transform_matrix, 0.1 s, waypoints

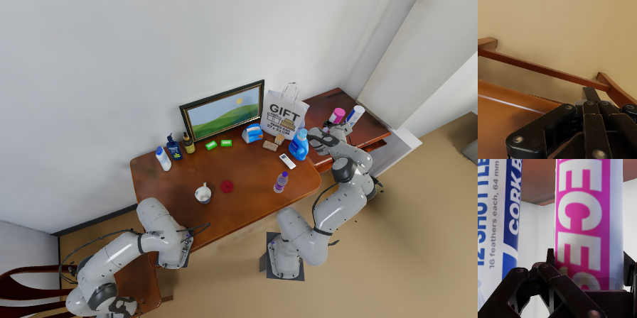R 793 -630 208, 89 -22 -40, 24 97 -1, 66. L -468 622 -362, -11 7 -99, -73 67 13, 0. Camera -197 -36 1244, 52 2 -85, 7 -100 2
right matrix: -0.391 0.235 0.890 0.793 0.089 0.972 -0.218 -0.630 -0.916 -0.005 -0.401 0.208; gripper: 0.066
left matrix: -0.672 -0.732 -0.113 -0.468 -0.740 0.668 0.072 0.622 0.023 0.132 -0.991 -0.362; gripper: 0.000

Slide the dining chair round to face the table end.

right matrix: -0.394 0.232 0.889 0.792 0.091 0.973 -0.213 -0.630 -0.915 -0.004 -0.405 0.207; gripper: 0.055
left matrix: -0.689 -0.723 -0.051 -0.411 -0.725 0.685 0.079 0.633 -0.022 0.091 -0.996 -0.361
